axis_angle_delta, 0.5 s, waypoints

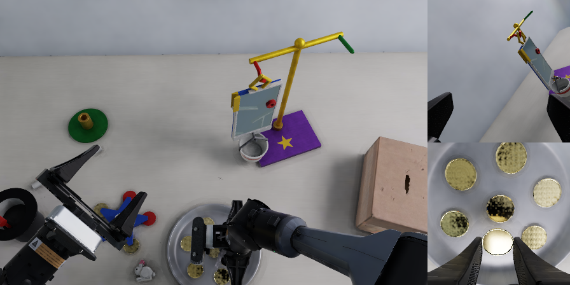R 186 -24 39, 4 12 -99, 100 -2 4, 32. L 235 161 303, 82 -57 -3, -44 -61 -66, 99. Camera 2 -2 862, 47 2 -88, 2 -100 -1

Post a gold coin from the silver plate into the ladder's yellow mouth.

right position: 10.1 8.5 8.6; rotation: 0.79 -0.54 -0.29 43.2; gripper: 2.1
left position: 0.0 0.0 0.0; rotation: -0.01 1.00 0.05 0.1; gripper: 10.0
